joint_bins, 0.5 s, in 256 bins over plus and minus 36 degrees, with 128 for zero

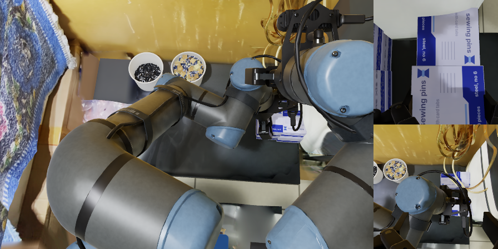R joints -41 -55 -111 -86 70 42, 371 -143 442, 46 0 -89, 4 -100 2, 88. L joints -115 -111 -117 -33 72 63, 416 -191 70, 0 -34 -94, -100 -1 0, 73. Camera 69 -3 1028, 32 5 -95, 8 -100 -3

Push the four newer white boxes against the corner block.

128 128 128 128 128 128 255 131 139 128 116 128 131 255
